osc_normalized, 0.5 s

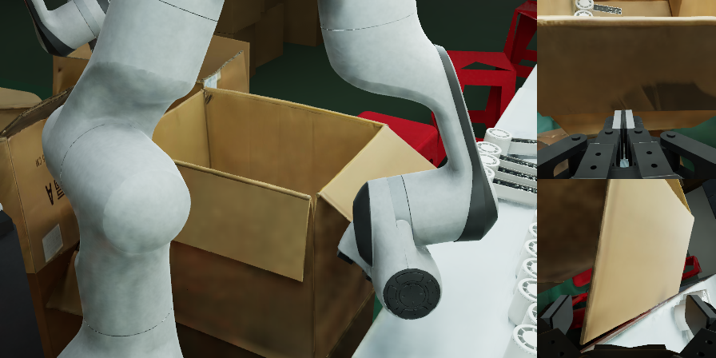R 480 -353 73, 71 61 -34, 53 -15 83, 85. L 490 375 64, 12 -61 -79, -97 -25 4, 1. Camera -314 -893 688, 60 64 -48, 73 -69 0

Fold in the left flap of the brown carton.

[0.000, 0.000, 0.000, 0.000, 0.000, 0.000, -0.99, 0.035, -0.057, -0.460, -0.168, -0.009, -0.037, 1.00]
